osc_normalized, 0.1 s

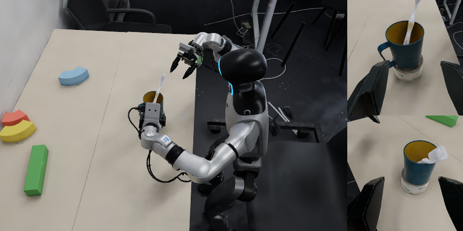R 246 -181 212, 49 79 -36, 85 -53 -2, 58. L 318 19 190, 5 -93 -38, -100 -2 -8, 57. Camera 180 746 1094, 6 -63 -78, -100 -9 0

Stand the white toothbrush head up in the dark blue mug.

[0.000, 0.000, 0.000, 0.000, 0.000, 0.000, -0.43, 0.000, 0.000, 0.000, 0.000, 0.000, 0.000, -0.41]
